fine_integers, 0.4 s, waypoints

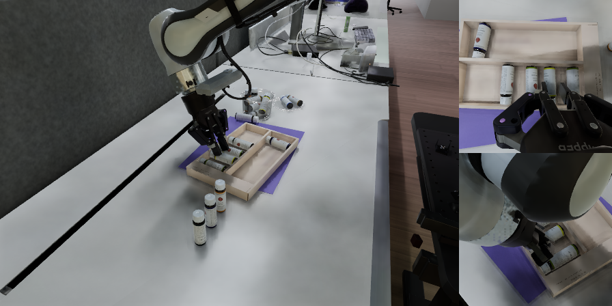R 646 72 45, -45 9 -89, 20 98 0, 29. Camera 371 687 478, 31 -77 -55, -93 -37 0
64559,7177,4522,-2627,-26486,-630,2881

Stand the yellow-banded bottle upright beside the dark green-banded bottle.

64569,7072,2280,-2605,-26498,-628,2922
